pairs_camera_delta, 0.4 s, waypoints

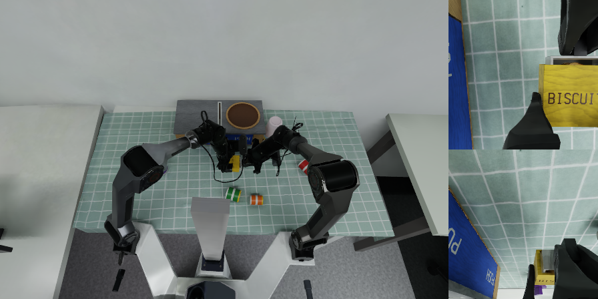R 85 54 940, -53 43 73, -2 85 -52, 11. L 21 53 943, 25 51 82, -4 85 -52, 60. Camera 914, 2 -52 -85

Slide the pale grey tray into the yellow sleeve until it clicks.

R: position x=-8 y=-2 z=+1 rotation rx=+0.1 ry=-0.1 rz=+0.7 grip=-11 | L: position x=+0 y=+1 z=+2 rotation rx=+0.2 ry=-0.1 rz=+0.0 grip=-41
